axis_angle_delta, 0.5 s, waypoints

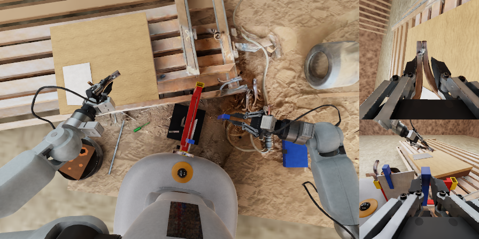R 347 -115 510, 10 97 -21, 99 -10 1, 14. L 435 328 437, 84 -15 -52, -54 -27 -80, 24. Camera 258 37 1233, 8 1 -100, 13 -99 0

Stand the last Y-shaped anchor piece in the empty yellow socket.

right position: 0.0 0.0 0.0; rotation: 0.26 0.97 0.00 0.1; gripper: 0.0
left position: 0.9 -7.7 1.1; rotation: 0.69 0.13 -0.72 31.2; gripper: 0.0
